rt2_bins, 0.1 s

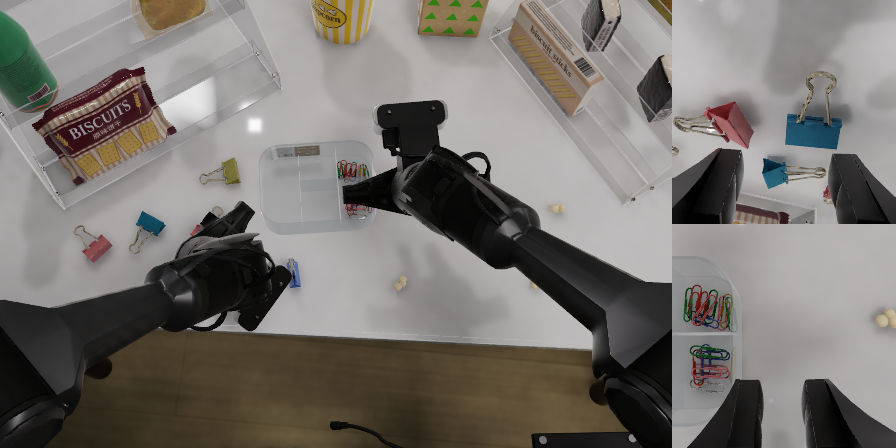R 352 -67 82, 42 5 -91, 12 -99 0, 18. L 270 191 45, 34 40 -85, -82 57 -6, 42. Camera 7 6 850, 36 1 -93, 4 -100 0

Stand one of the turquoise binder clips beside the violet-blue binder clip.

0 128 128 128 128 128 128 205 128 128 128 128 128 128 135
